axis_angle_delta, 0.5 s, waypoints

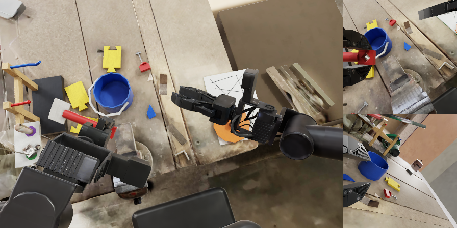R 451 -71 111, 62 74 -25, 43 -59 -68, 45. L 379 138 192, 39 -10 -92, -72 58 -37, 30. Camera 206 16 890, 24 -6 -97, -26 -97 0

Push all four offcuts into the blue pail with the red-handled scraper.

right position: 0.0 -0.2 -0.2; rotation: 0.22 0.30 -0.93 0.6; gripper: 4.5
left position: 5.0 -8.2 1.5; rotation: -0.51 -0.15 0.85 33.0; gripper: 0.0
